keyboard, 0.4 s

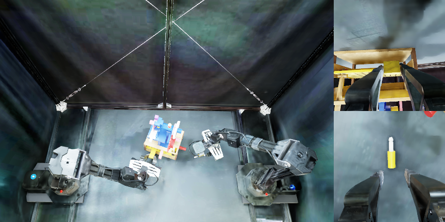R 235 1182 371, -25 97 -7, -38 -3 92, 33. L -42 1182 338, 22 71 67, -95 0 31, 24. Camera 1231, 3 89 45, 100 -3 0

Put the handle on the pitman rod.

R> a3 f16 s2 l1 L> x11
